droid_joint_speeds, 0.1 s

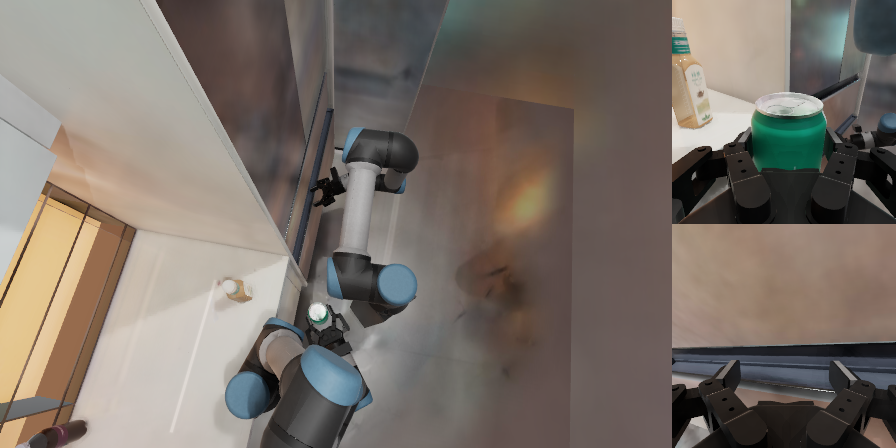R joints -224 -5 87 -117 -32 233, 549 -296 470, 27 91 -31, 86 -37 -35, 84. L joints -333 -68 147 -90 -55 -174, 76 -21 850, 97 -15 -16, -15 -99 1, 61. Camera -15 -25 2083, 24 -17 -96, -58 -81 0

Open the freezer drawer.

[0.02, -0.04, 0.08, -0.26, -0.06, 0.20, 0.00, 0.00, 0.00, 0.00, 0.00, 0.00, 0.00, 0.76]
